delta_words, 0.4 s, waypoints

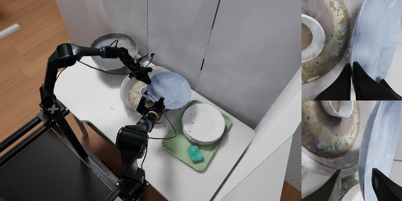R 46 1046 656, 30 57 76, 37 -81 46, 41. L -13 1020 801, 63 75 -23, 69 -67 -28, 4. Camera 1198, 0 83 55, 100 0 0

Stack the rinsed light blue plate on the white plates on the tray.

R right 1 up 2 away 8 tipaway 1 ccw 1 tipright 1 close 41 L left 1 down 1 tipaway 0 close 4
